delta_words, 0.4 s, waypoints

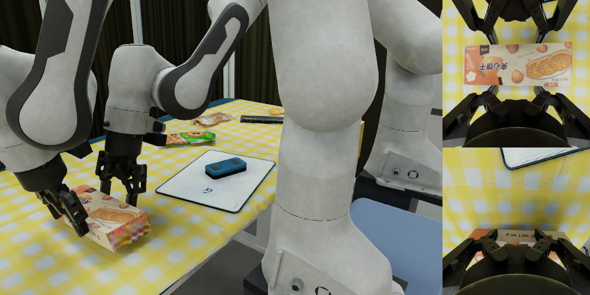R -226 376 614, -16 96 -22, 78 -1 -62, 85. L -290 373 530, 15 97 18, 78 0 -62, 85. Camera 412, 0 38 93, 100 0 0

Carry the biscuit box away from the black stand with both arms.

R left 5 down 11 near 2 tipleft 1 L right 1 down 12 away 1 tipaway 0
